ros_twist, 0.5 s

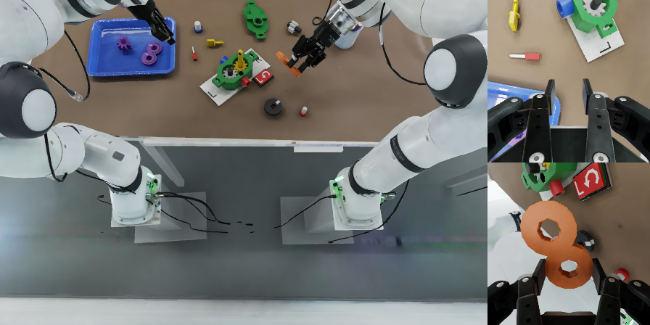R 338 -163 141, -45 63 -64, 13 -66 -74, 58. L 410 252 191, -5 -42 -91, -95 -26 18, 33. Camera -281 14 1001, 31 -1 -95, 1 -100 1

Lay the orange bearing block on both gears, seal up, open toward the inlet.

right_twist: {linear: {x: 0.001, y: 0.120, z: 0.070}, angular: {x: 0.55, y: 0.45, z: 0.00}}
right_gripper: {position: 0.019}
left_twist: {linear: {x: 0.000, y: 0.000, z: 0.000}, angular: {x: 0.00, y: 0.00, z: 0.00}}
left_gripper: {position: 0.033}
